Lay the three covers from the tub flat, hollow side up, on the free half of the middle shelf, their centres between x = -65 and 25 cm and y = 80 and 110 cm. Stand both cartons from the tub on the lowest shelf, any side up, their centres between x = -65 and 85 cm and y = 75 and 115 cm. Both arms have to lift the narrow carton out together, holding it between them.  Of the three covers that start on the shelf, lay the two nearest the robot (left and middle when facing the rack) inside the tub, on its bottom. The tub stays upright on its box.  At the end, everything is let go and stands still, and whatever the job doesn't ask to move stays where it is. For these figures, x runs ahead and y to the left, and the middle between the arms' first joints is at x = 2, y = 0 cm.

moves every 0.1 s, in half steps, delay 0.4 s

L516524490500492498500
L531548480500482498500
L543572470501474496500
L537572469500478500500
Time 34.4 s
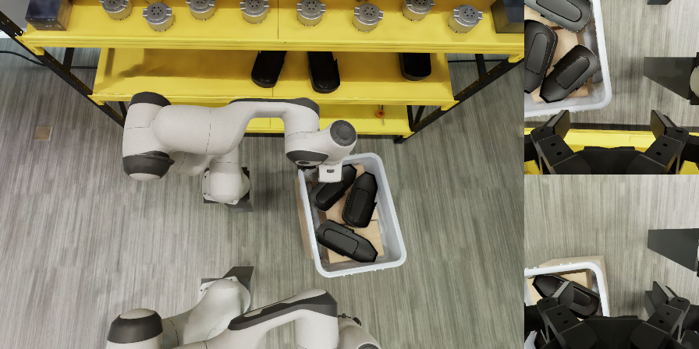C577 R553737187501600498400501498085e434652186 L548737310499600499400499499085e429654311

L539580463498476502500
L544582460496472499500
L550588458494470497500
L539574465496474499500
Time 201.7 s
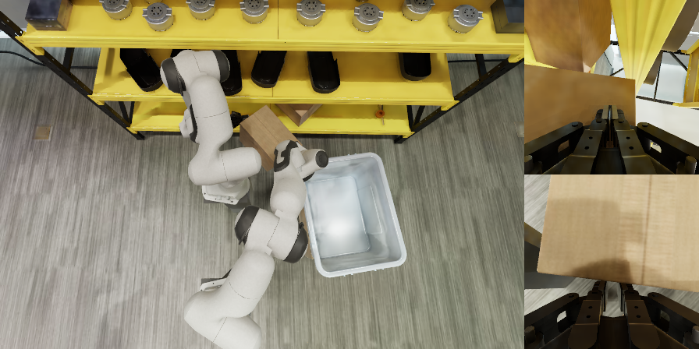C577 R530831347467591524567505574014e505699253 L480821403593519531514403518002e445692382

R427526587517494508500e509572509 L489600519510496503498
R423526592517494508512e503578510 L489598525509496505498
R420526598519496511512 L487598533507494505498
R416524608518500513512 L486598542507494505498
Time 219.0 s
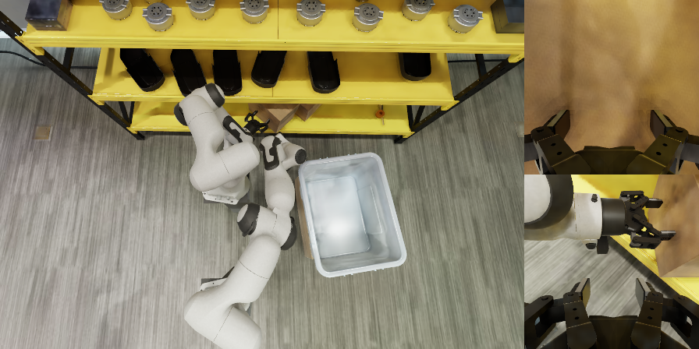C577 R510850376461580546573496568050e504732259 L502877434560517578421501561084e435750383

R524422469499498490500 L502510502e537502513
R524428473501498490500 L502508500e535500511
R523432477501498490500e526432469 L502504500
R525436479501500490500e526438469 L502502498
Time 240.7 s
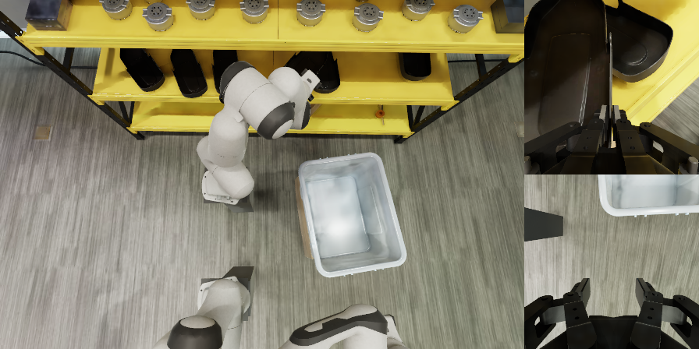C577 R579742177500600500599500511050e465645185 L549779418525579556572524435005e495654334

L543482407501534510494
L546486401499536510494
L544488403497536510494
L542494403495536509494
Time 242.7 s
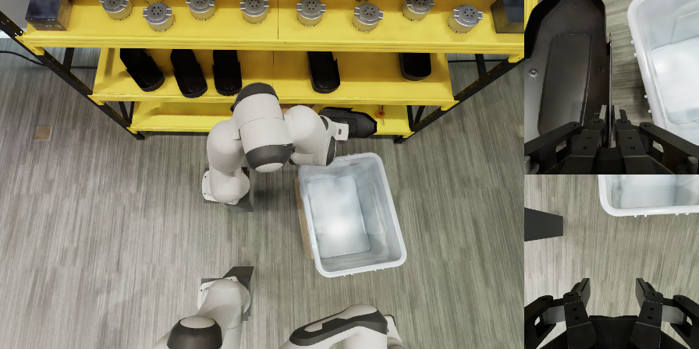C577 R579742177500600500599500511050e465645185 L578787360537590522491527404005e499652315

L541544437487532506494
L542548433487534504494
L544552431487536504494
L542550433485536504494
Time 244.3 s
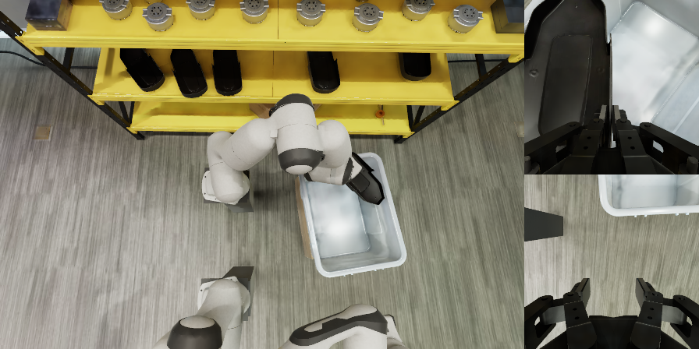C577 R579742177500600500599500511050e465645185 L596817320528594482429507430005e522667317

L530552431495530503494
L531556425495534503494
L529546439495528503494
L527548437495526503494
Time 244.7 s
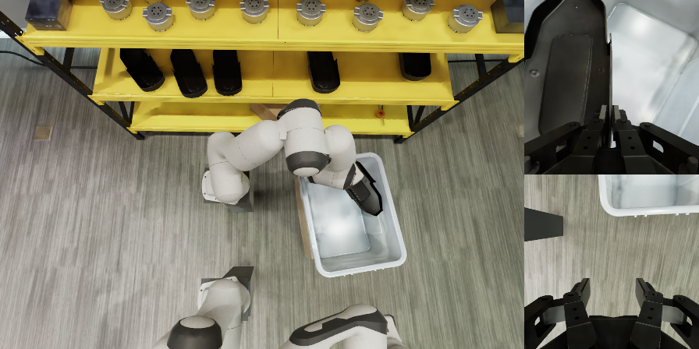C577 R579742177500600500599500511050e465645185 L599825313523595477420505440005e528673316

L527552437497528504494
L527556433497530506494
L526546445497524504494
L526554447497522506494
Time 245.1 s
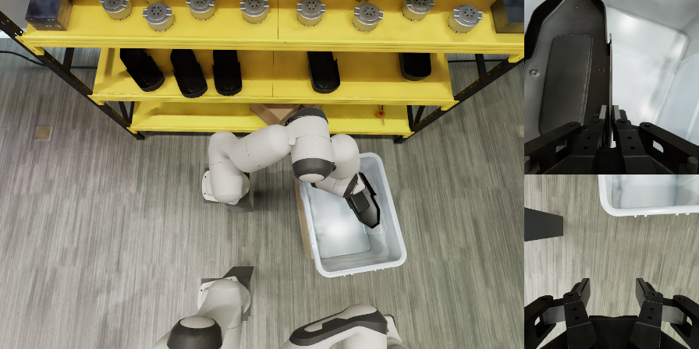C577 R579742177500600500599500511050e465645185 L602833303519595474413504451005e533680313

L524560447499522506494
L524568443499524506494
L523556453499520506494
L520562454499516506494
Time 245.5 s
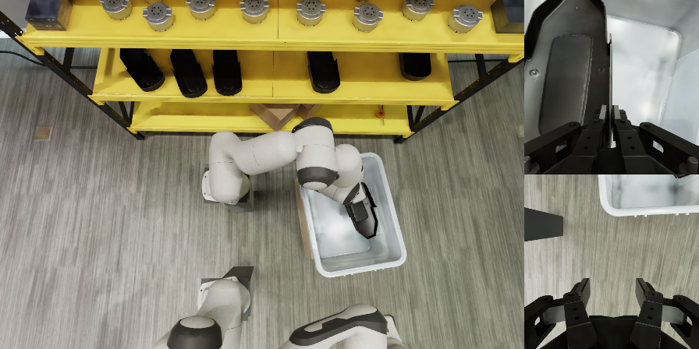C577 R579742177500600500599500511050e465645185 L604841294515595473407503462005e538688309

L520568458499514506494
L520576458499516506494
L519564466497512506494
L518572474497508506494
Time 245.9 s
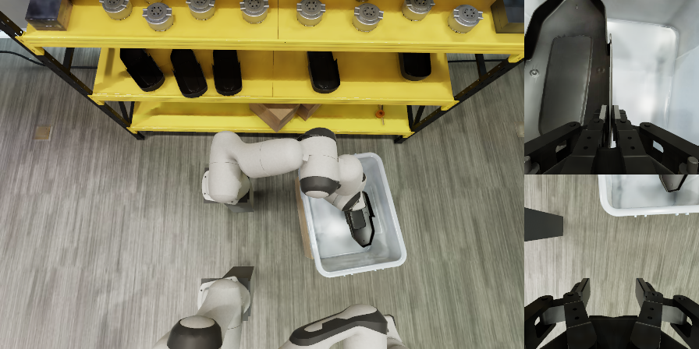C577 R579742177500600500599500511050e465645185 L606850287510595472404503473005e542696305

L517578480497506506494
L517586482497506506494
L514570486497506504494
L514570488
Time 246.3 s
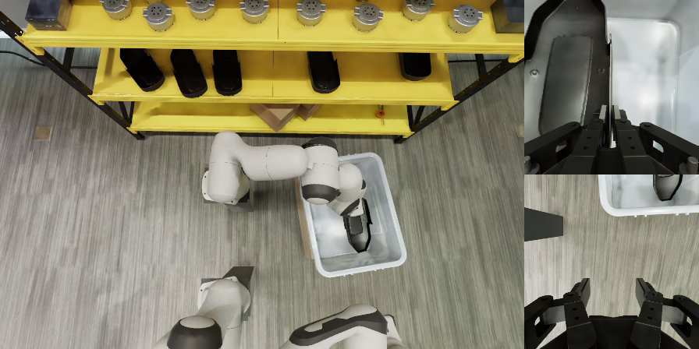C577 R579742177500600500599500511050e465645185 L607861282508596472402502480005e545707301

L514570490
L515576494
L515582496
L514590498
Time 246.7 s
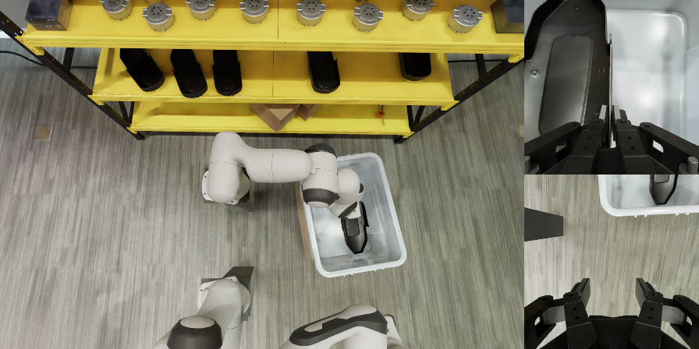C577 R579742177500600500599500511050e465645185 L608873280506596472402501482005e547718300

L514590498
L516576498
L516566502
L514554500
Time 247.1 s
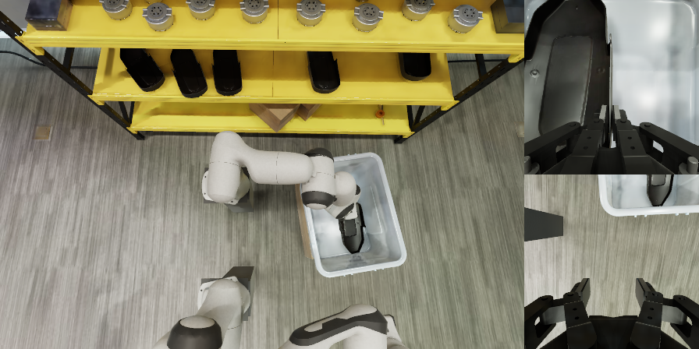C577 R579742177500600500599500511050e465645185 L607884280506596472402501483005e547729300

L514544498
L512536498
L513522496
L511518495
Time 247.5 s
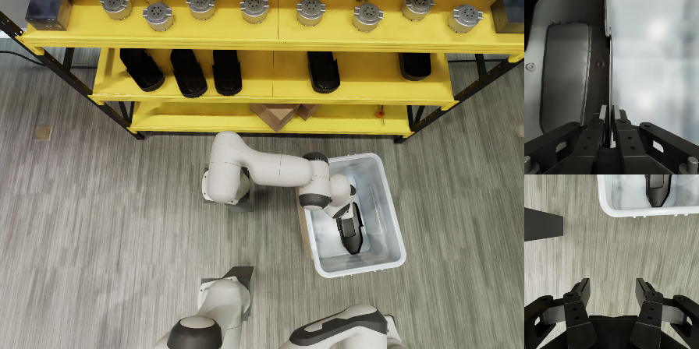C577 R579742177500600500599500511050e465645185 L607896282506596473402501483005e546741300

L510516497
L508516497
L508516497497502506494
L506518499497502506494
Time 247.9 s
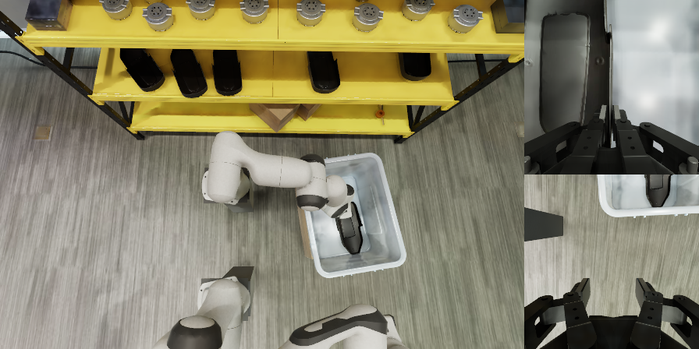C577 R579742177500600500599500511050e465645185 L608901283507596472402502483005e544747301

L506518499
L504514499
L505508497
L505504497
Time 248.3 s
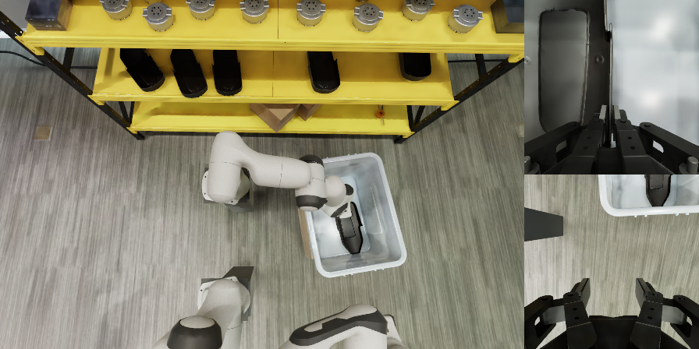C577 R579742177500600500599500511050e465645185 L608904283507596472401502483005e544750301

L505502497
L503502496
L503502496
L503502496
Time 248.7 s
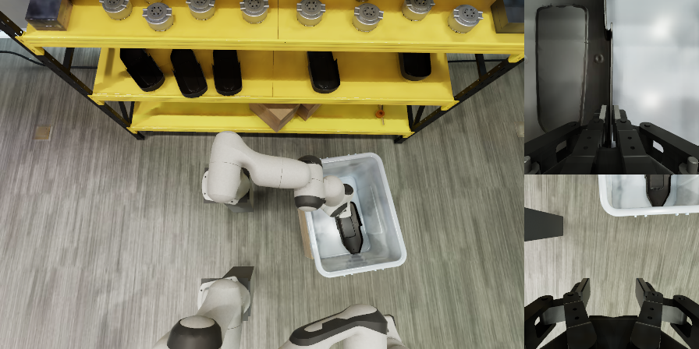C577 R579742177500600500599500511050e465645185 L608905284507596472401502484005e543752301

hold
hold
hold
hold
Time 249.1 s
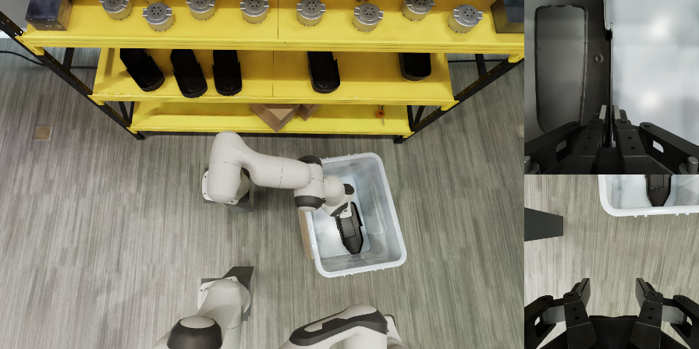C577 R579742177500600500599500511050e465645185 L609905284505596472401501485005e543752301

hold
hold
hold
hold
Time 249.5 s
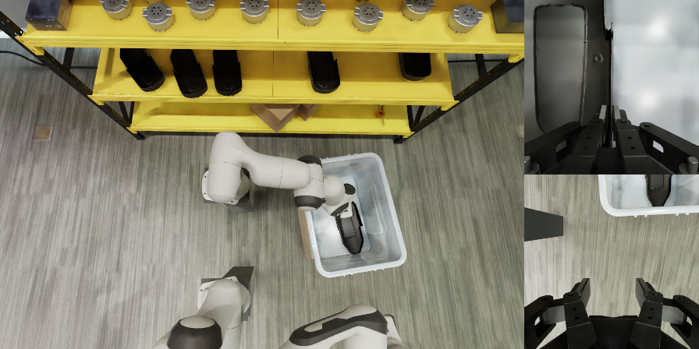C577 R579742177500600500599500511050e465645185 L609905284504596471401500484005e543753301

L499498496498498500518
L497496495498498500518
L497494495498498500518
L499490496500500498506
L502468498
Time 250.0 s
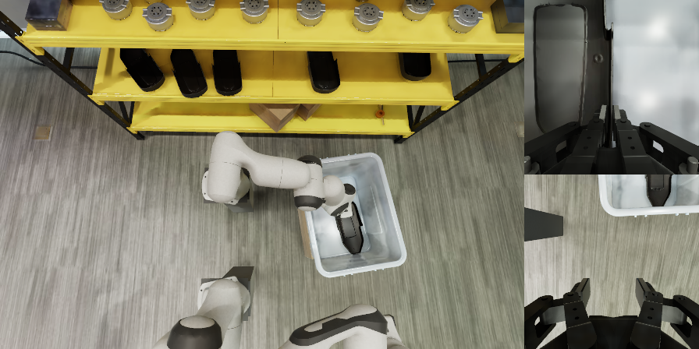C577 R579742177500600500599500511050e465645185 L609905284504596471401500484005e543753301

L502448498
L502406500
L498368500
L492332503500498500500
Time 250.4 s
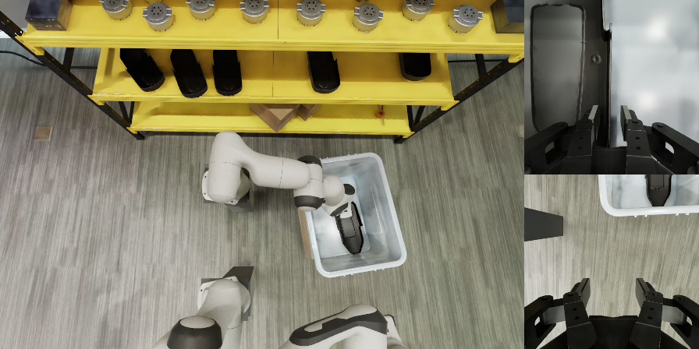C577 R579742177500600500599500511050e465645185 L608906283504596471401499484023e543752301

L483356506
L472344510
L463336517497492504500
L457324518495488503500
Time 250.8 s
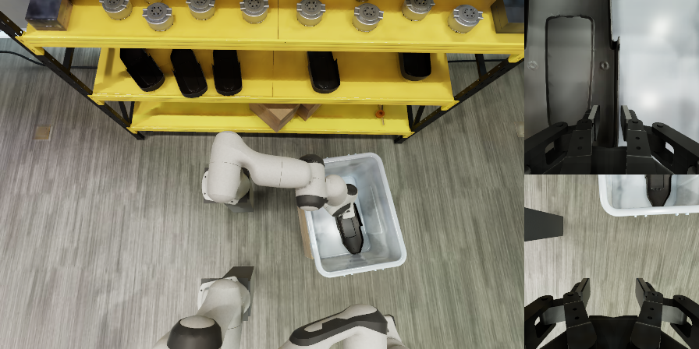C577 R579742177500600500599500511050e465645185 L611899282505596472401501484024e545746301

L457358516497490504500
L453350522495486503500
L448344527495480505500
L442332538493468507500
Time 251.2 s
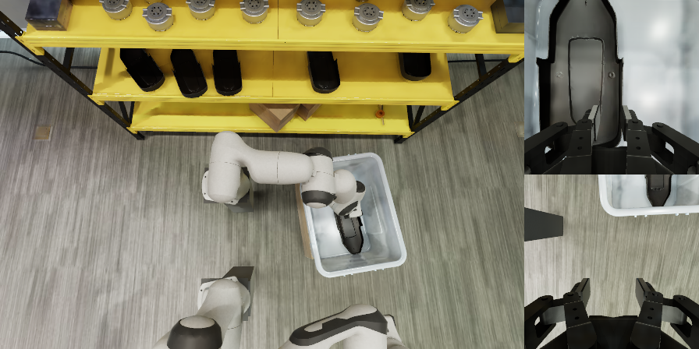C577 R579742177500600500599500511050e465645185 L613880283505596471402500483024e547728302

L445364533493474507500
L440356540491470509500
L435366548491462509500
L431368559488452511500
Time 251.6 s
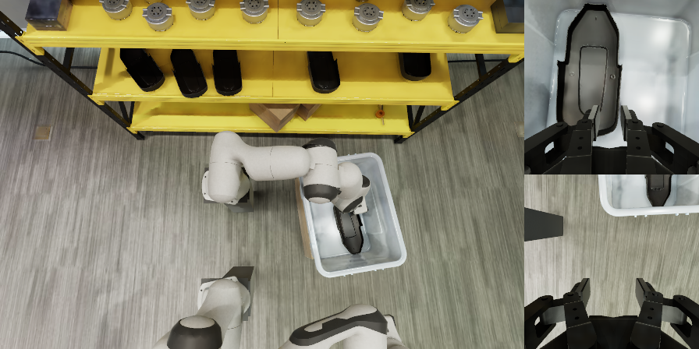C577 R579742177500600500599500511050e465645185 L613862285507595471403499475024e546710304

L426374566488448511500e429370543
L423378572488446511500
L423382574490446511500
L423384572490446511500
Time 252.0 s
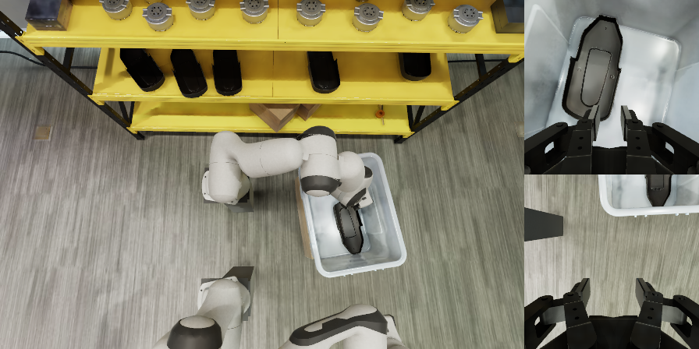C577 R579742177500600500599500511050e465645185 L610845290509594468409495460024e541693307

L423386572490444511500
L423386574493444509500
L423388578495444509500
L422390580495444509500
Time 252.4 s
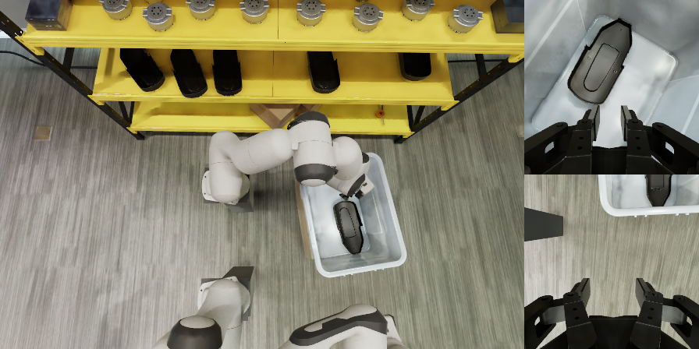C577 R579742177500600500599500511050e465645185 L606830300513593467423488437024e533680312

L422392584495444509500
L419394586497444510500
L419400588499446510505
L419406586498446512505
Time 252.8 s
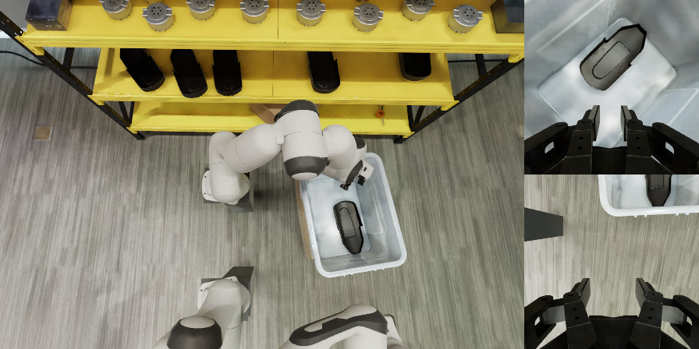C577 R579742177500600500599500511050e465645185 L602817312517593469444483419024e524669314

L422418580499450510506
L427428575501454508500
L434444555501464506500
L436452554501464506500
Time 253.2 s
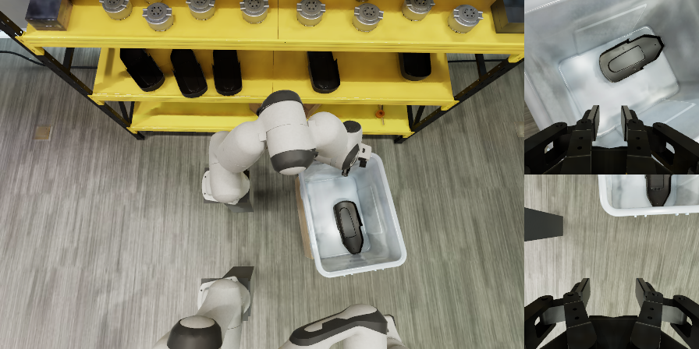C577 R579742177500600500599500511050e465645185 L597803326521594473471480406026e513660316

L438458556501462506500
L443464549501468504500
L444466555504466503500
L445466561504462503500
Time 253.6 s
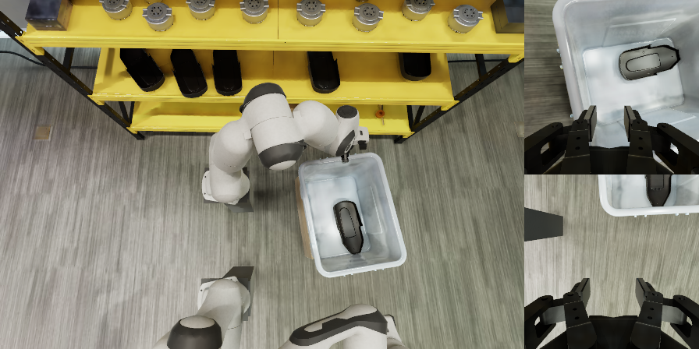C577 R579742177500600500599500511050e465645185 L593794340523595480496480402030e505655317

L448472551504466503500
L449474560506464501505
L451476564506462501505
L452482554506468501500
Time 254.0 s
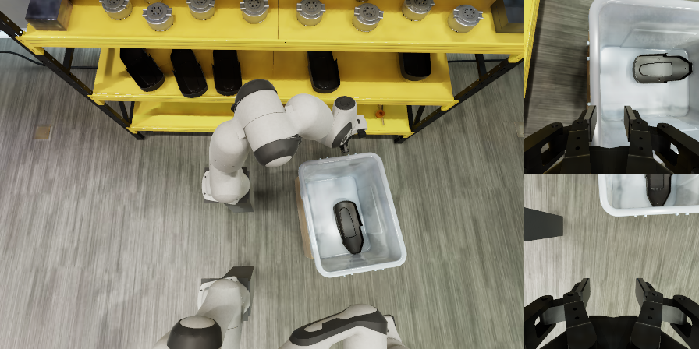C577 R579742177500600500599500511050e465645185 L590789351523596485515482403030e500653318

L453484560508466499500
L455486564510462497500
L458488553508468497500
L458494557511466495500
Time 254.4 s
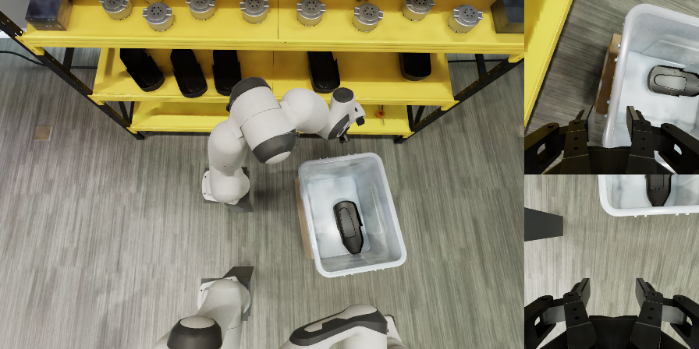C577 R579742177500600500599500511050e465645185 L587786362523597493534485407035e498652320

L457498563515462496500
L459502545513470496500
L459508551515466496500
L458512557519462497500
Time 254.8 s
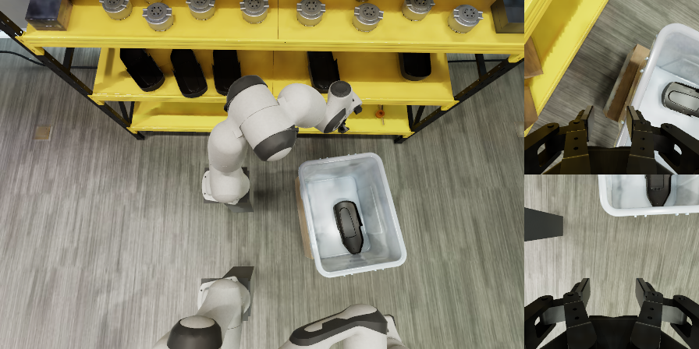C577 R579742177500600500599500511050e465645185 L585784374523597502550490414035e498652321

L456514571523456495500
L453518576523454493500
L453520576525454493500
L453522574525454493500
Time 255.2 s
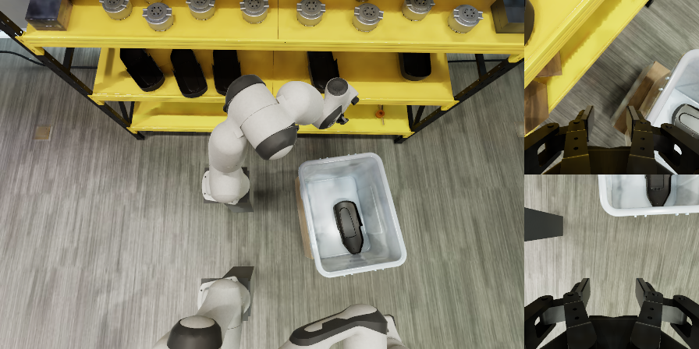C577 R579742177500600500599500511050e465645185 L582782384524596514565495424035e498652321

L453524574525454495500
L455524575527454496500
L457522581527452494500
L456522585527450494500
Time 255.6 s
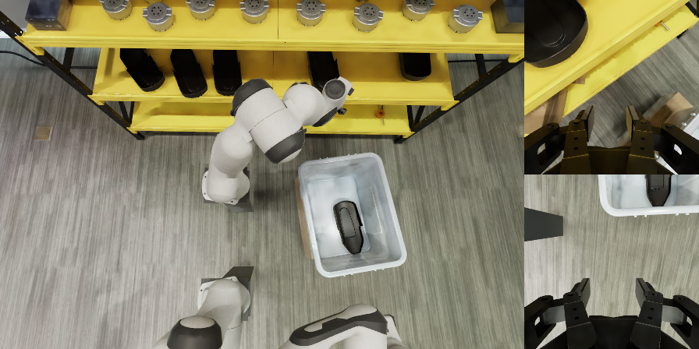C577 R579742177500600500599500511050e465645185 L579782398522593530581500442035e504655319

L456522585527448494500
L454522584529448494500
L459518561523462495500
L458516557521464497500
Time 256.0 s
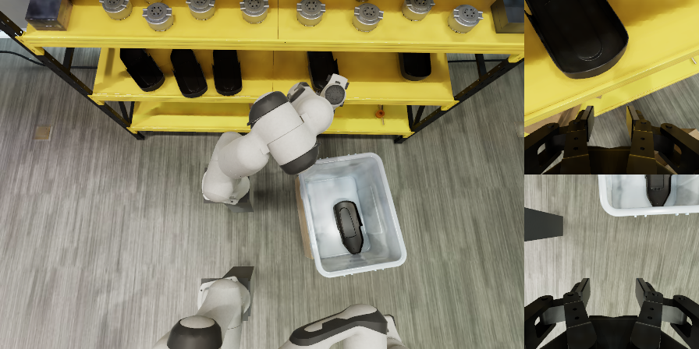C577 R579742177500600500599500511050e465645185 L576784409516588546592503462035e514661313

L456512553519466497500
L453508550517466496500
L454508540512472498500e531546480
L455508532508474497500e527540483
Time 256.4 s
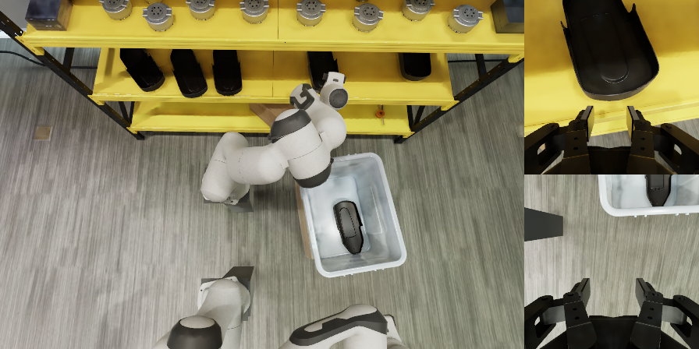C577 R579742177500600500599500511050e465645185 L574786420507581558599504483035e526671307

L456508526506478497500
L454508524506478499500
L455506522504478499500
L455506522504480499500
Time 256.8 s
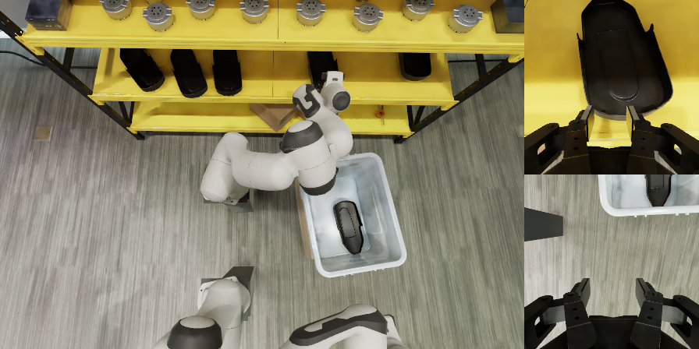C577 R579742177500600500599500511050e465645185 L573787426501576565600502496035e533680303

L455506522506480497500
L455506520506480497500
L454506514504484499500
L456506508502488500500
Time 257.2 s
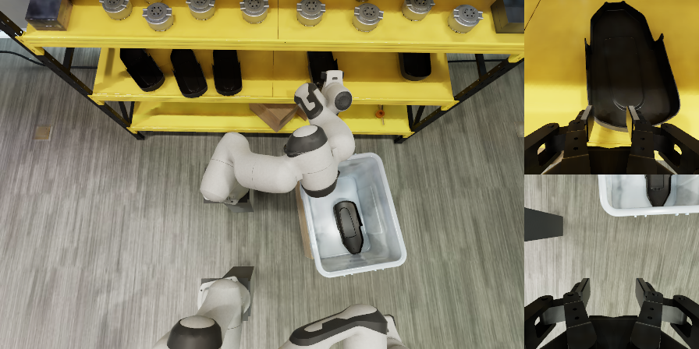C577 R579742177500600500599500511050e465645185 L572788430497574567600501503035e536685302

L459504504500490500500
L457502502498490498500
L458500500498490498500
L458500500498490498500
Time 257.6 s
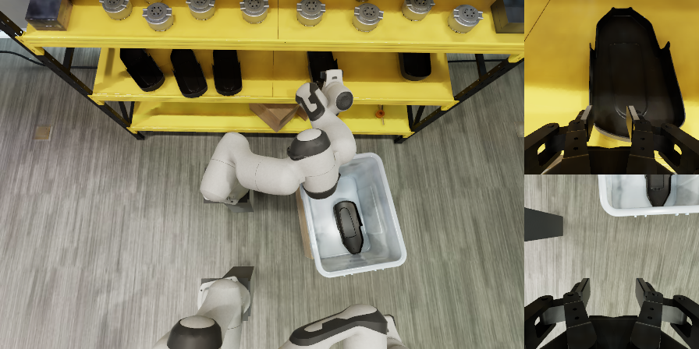C577 R579742177500600500599500511050e465645185 L571788432494572569600500508035e538688301

L460502498498492500500
L468502498
L480502495
L493500495
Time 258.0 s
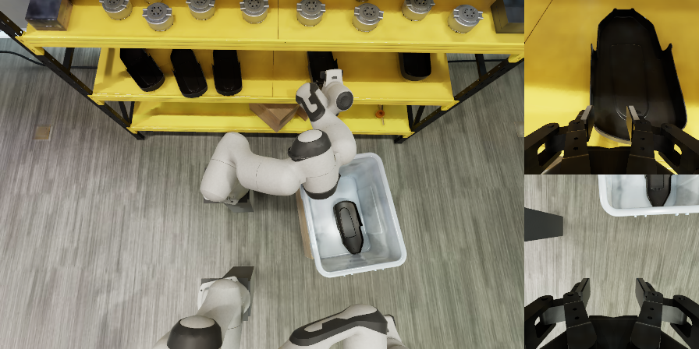C577 R579742177500600500599500511050e465645185 L570788433493572569599500510035e538689301

hold
hold
hold
hold
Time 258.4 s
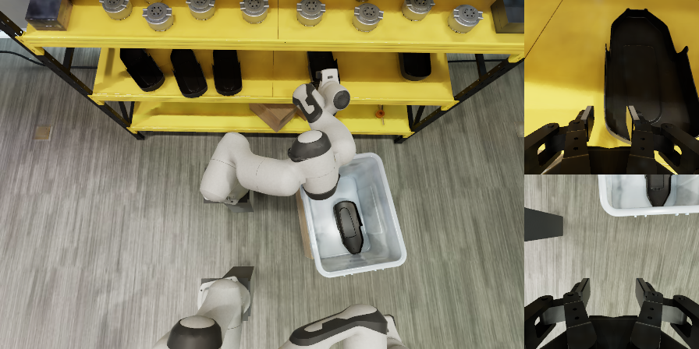C577 R579742177500600500599500511050e465645185 L566789433491573568599500514035e538689300

hold
L489520521500502500500
L478540539502504502500
L480542542
L484558556
L495566566
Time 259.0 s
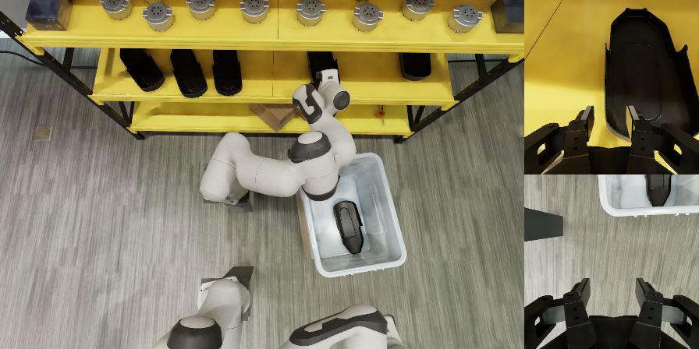C577 R579742177500600500599500511050e465645185 L566788432491573568599500513035e538689300

L508554556
L513550552
L516542545
L519532535
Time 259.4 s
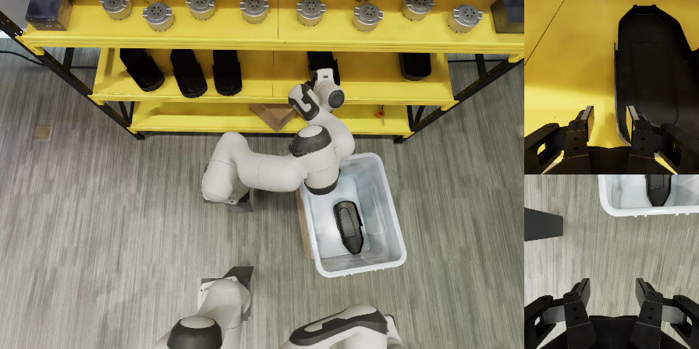C577 R579742177500600500599500511050e465645185 L561793437490573568599502513035e539691306

L518526527
L518518519501504496464
L518512515501504496464
L516508512501504496467
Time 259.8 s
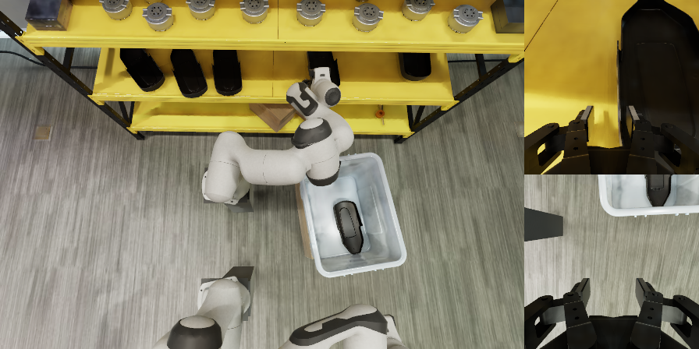C577 R579742177500600500599500511050e465645185 L560800443489572568599503513035e542695313

L517508510501502496483
L513510510501502496494
L511510510501502496494
L509508507500502498494
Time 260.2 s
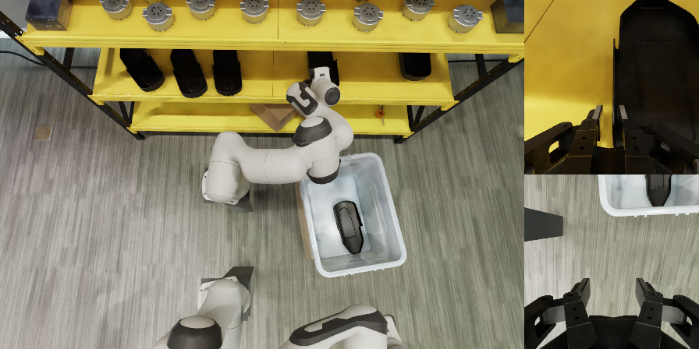C577 R579742177500600500599500511050e465645185 L560801445490572568599502512011e542697315

L506508503
L504506499
L503506496
L501506496
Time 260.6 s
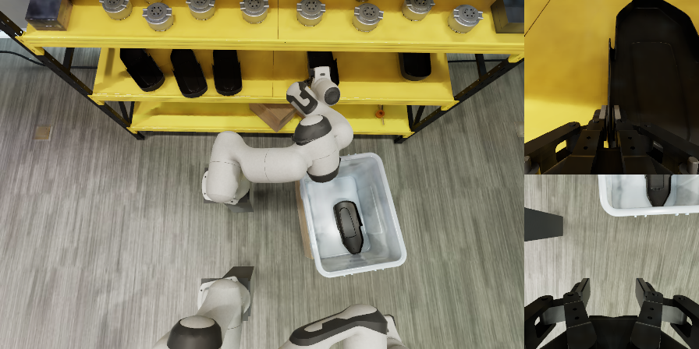C577 R579742177500600500599500511050e465645185 L561802446491572569599501512006e542697316

L501480496504500503494
L501456496508500503494
L505424462520500505494
L506394430529500506494
L501404434528498504494
L493426449522494501494
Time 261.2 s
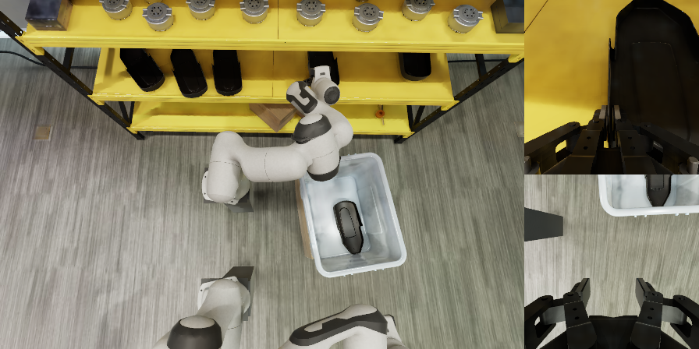C577 R579742177500600500599500511050e465645185 L562802446492572569599500511006e542697316

L483452475514492498494
L476466501509490495494
L474468513507490495494
L476468513507490493494
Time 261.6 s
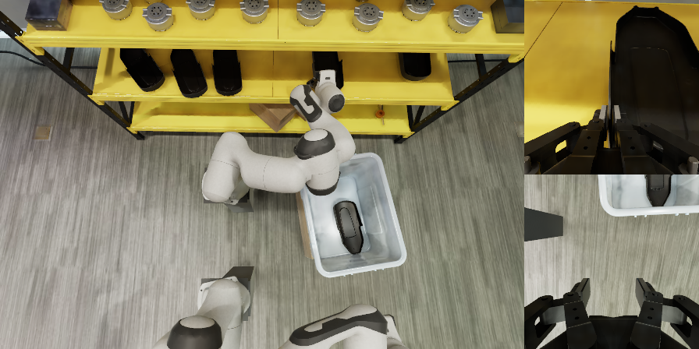C577 R579742177500600500599500511050e465645185 L566793439492566575600503508006e543699304

L485472506505494495494
L492484497
L501494490
L504500486
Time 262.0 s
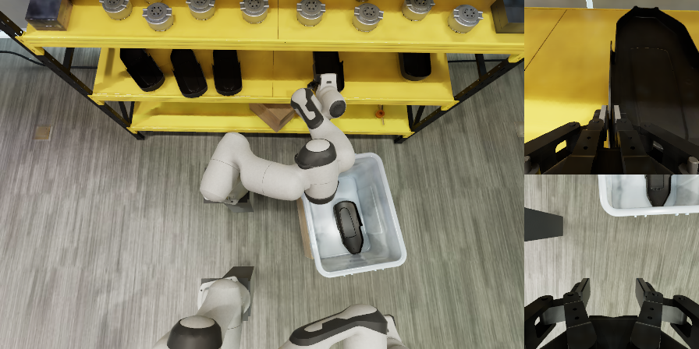C577 R579742177500600500599500511050e465645185 L564791437491563577600503509006e542700298

L504500488
L501500496
hold
L497498504
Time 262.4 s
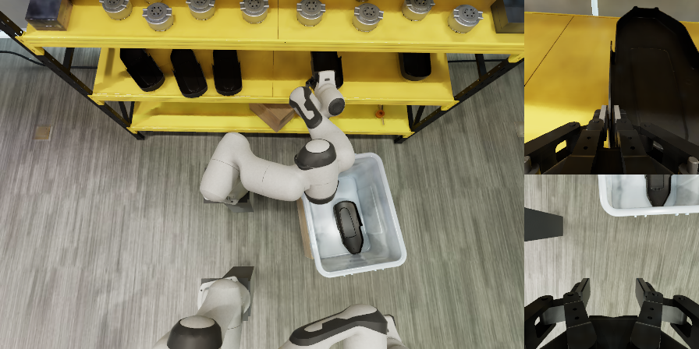C577 R579742177500600500599500511050e465645185 L563788439490562578599501512006e542700298

L499498504
hold
hold
hold
